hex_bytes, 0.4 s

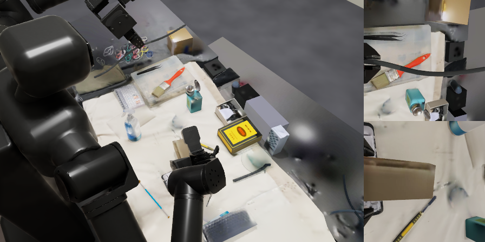R 27 976 507, -18 83 52, 94 0 34, 65. L -163 801 936, 55 84 -4, 35 -27 -90, 7. Camera 1028, 0 82 58, 100 0 0

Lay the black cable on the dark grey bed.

A8A683A078068048019A272C2F2682993838808FFF
